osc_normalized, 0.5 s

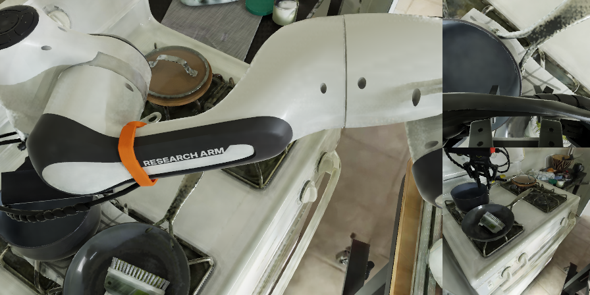R 713 222 154, 3 1 -100, -88 -48 -3, 42. Camera 380 452 785, 20 -51 -84, -93 -36 0

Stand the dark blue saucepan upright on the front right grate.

[0.005, 0.004, -0.199, 0.000, 0.000, 0.000, 0.05]
